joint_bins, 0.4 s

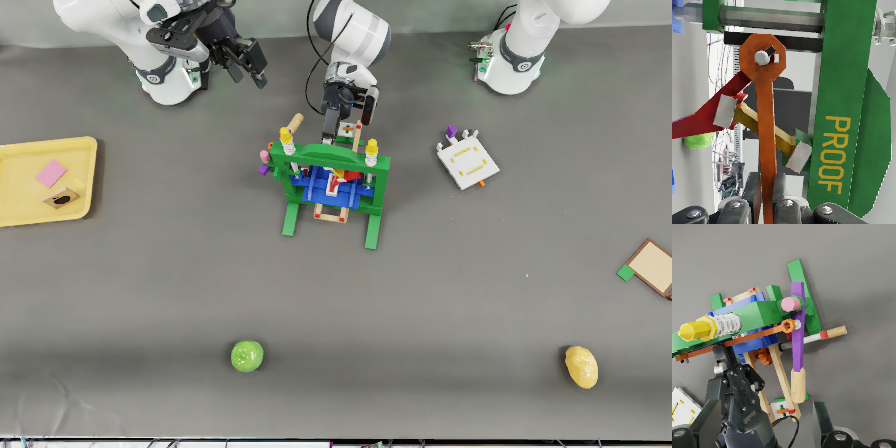R joints 26 -28 19 -131 15 120 70, 311 -153 419, 15 27 -95, -48 -82 -31, 60. L joints -62 24 -13 -128 117 99 112, 378 -21 241, 98 -21 1, 1 11 99, 9. Camera 827 39 1061, -32 -4 -95, 0 100 -4

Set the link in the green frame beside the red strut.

128 128 128 128 128 128 128 181 126 131 130 128 131 125 129 0
